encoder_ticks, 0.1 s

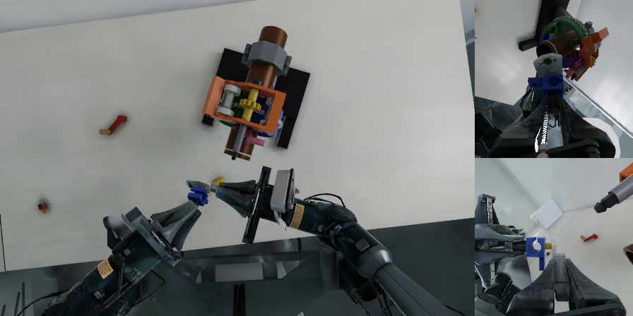R joints 34 96 -29 -45 -63 60, 244 17 221, 33 94 -8, 72 -31 -62, 12. L joints -36 55 -31 -75 18 -46, 215 75 269, 55 -73 -40, 68 12 72, 16. Camera 296 -17 696, 2 1 -100, -5 -100 -1
2430,3135,1717,1537,1336,2736,12,1641,2675,1695,1194,2253,1523,16

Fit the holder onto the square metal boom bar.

2429,3137,1714,1527,1332,2737,0,1641,2675,1699,1191,2251,1525,0
